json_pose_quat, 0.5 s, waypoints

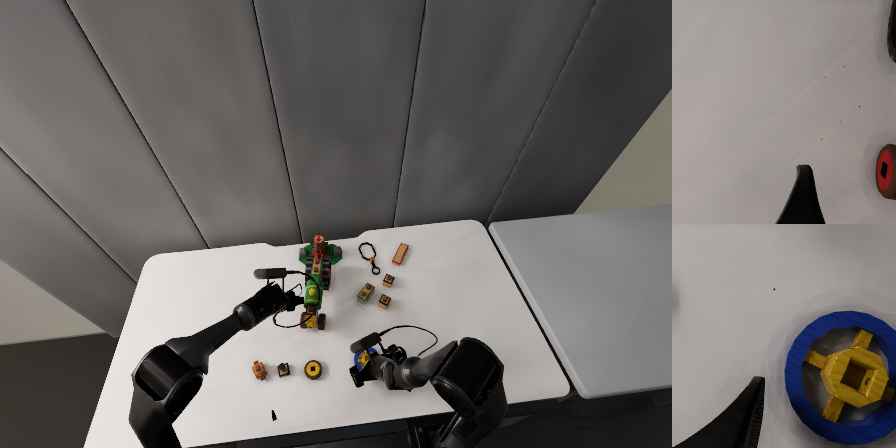R 221 -150 35, 45 18 -87, 37 -93 0, 98. L 382 100 147, 45 8 -89, 0 -100 -9, 45. Camera -75 -47 1007, 65 -4 -76, -9 -100 -3
{"right": {"position": [0.221, -0.150, 0.035], "rotation": [0.048, -0.950, -0.181, -0.248], "gripper": 0.098}, "left": {"position": [0.382, 0.100, 0.147], "rotation": [0.045, -0.972, 0.011, -0.230], "gripper": 0.045}}

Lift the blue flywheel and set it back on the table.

{"right": {"position": [0.236, -0.144, 0.017], "rotation": [0.051, -0.950, -0.177, -0.252], "gripper": 0.099}}
